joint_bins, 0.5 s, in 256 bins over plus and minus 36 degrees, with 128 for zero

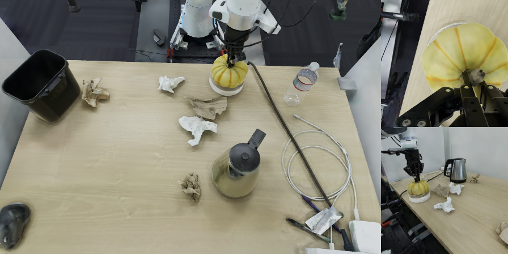R joints 2 -23 15 -160 7 138 83, 353 101 119, 0 0 -100, 96 28 0, 11. Camera 928 -44 766, -45 1 -89, 0 100 1

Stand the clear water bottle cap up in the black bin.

129 120 127 129 128 119 128 122
